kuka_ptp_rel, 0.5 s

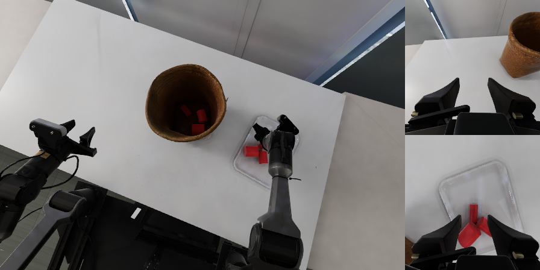R joints 10 119 -91 -6 57 39, 452 -260 74, 19 -9 -98, -46 -89 0, 55. L joints 2 43 -35 2 36 -2, 243 313 245, 79 9 -60, 4 -99 -10, 62. Camera 243 -74 843, 18 7 -98, 37 -93 0

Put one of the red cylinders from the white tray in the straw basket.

R: PTP_REL {A1 -0.06, A2 3.13, A3 1.80, A4 -0.36, A5 -4.35, A6 1.11}
R: GRIP(53.6)
L: PTP_REL {A1 0.04, A2 0.01, A3 0.04, A4 -0.12, A5 -0.08, A6 0.14}
L: GRIP(62.1)
